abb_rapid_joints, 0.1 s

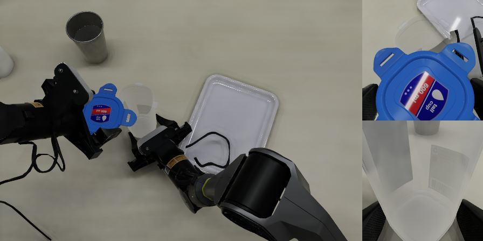R joints 59 134 -51 26 -59 -8, 307 85 22, 74 57 -37, 61 -79 0, 69. L joints -9 72 -41 -45 39 73, 274 152 195, 40 -50 -77, -79 -61 -2, 88. Camera 46 -7 782, 35 1 -94, 3 -100 0
T_ROB_R: MoveAbsJ [59.2,134.3,-50.9,26.3,-58.5,-8.3], vmax, fine, tool0;
T_ROB_R: g_MoveTo 69.5;
T_ROB_L: MoveAbsJ [-9.2,71.6,-41.1,-44.5,38.9,72.7], vmax, fine, tool0;
T_ROB_L: g_MoveTo 87.8;

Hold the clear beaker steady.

T_ROB_R: g_MoveTo 65.4;
T_ROB_L: MoveAbsJ [-9.7,72.4,-41.1,-45.3,39.0,72.9], vmax, fine, tool0;
T_ROB_L: g_MoveTo 84.1;
